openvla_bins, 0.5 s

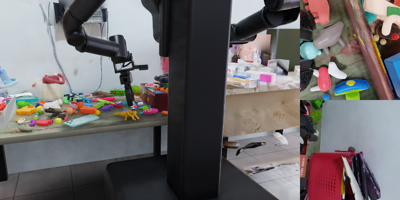R 226 -257 1438, -43 5 90, 90 -10 43, 82. L -99 18 1458, 18 95 24, -6 25 -97, 31. Camera 405, 0 -97 -26

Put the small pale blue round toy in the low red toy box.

128 128 128 128 128 128 255 138 75 115 129 122 125 45
